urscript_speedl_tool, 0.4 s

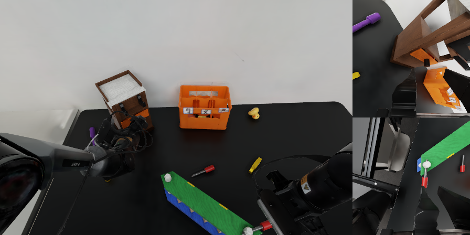R 200 460 100, -18 98 -8, -32 2 95, 29. L -161 499 392, -2 50 87, 57 -71 42, 67. Camera 628, -3 76 65, 100 4 0

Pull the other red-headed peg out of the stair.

speedl(in_tool([-0.001, -0.006, 0.022, 0.00, 0.00, 0.00]), a=5) # right
rq_move(180) # right
speedl(in_tool([0.000, 0.000, 0.000, 0.00, 0.00, 0.00]), a=5) # left
rq_move(80) # left
